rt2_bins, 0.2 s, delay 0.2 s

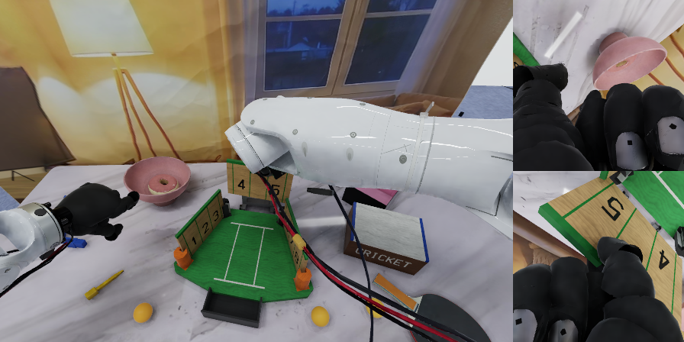R 586 -30 216, -5 -19 -98, -98 19 1, 4, tips -46 -122 187, -37 -133 191, -50 -116 104, -25 -109 113, -14 -106 107. L 464 294 195, 26 -14 -96, 96 -11 27, 32, tips -24 117 209, -10 148 210, -23 116 122, -2 109 119, 11 106 111. Camera 164 -9 619, 72 1 -69, 0 -100 -2

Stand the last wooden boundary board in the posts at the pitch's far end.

0 128 131 124 126 129 128 255 128 128 128 128 128 128 128 128 128 128 128 128 128 128 128 128 128 128 128 128 128 164 128 128 128 128 128 128 128 128 128 128 128 128 128 128 128
